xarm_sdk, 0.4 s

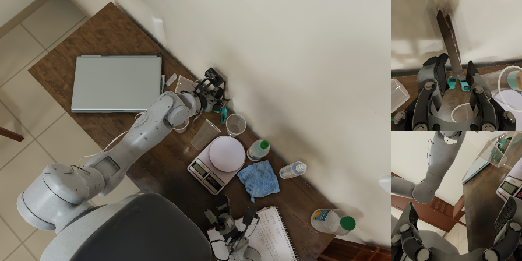R 266 -31 141, 25 95 18, 55 1 -83, 120. L 575 201 109, 77 -29 -56, -14 -95 30, 26. Camera 212 -5 1251, 17 17 -97, 70 -71 0
right.set_servo_cartesian([265.8, -31.1, 141.0, -78.1, -31.6, -20.8])
right.set_gripper_position(849)
left.set_servo_cartesian([574.5, 201.1, 109.0, 152.4, -50.4, 13.6])
left.set_gripper_position(180)

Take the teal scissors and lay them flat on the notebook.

right.set_servo_cartesian([265.5, -31.1, 141.0, -78.1, -31.6, -20.8])
right.set_gripper_position(850)
left.set_servo_cartesian([572.0, 203.3, 113.6, 152.4, -50.4, 13.5])
left.set_gripper_position(108)
